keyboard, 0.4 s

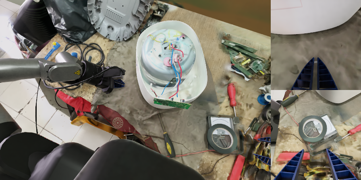R 454 636 -5, -51 82 27, 48 0 88, 54. L -67 756 289, 65 76 2, 3 0 -100, 8. Camera 769, 0 95 33, 100 0 0

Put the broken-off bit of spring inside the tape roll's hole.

L> a10 r18 s1 x8
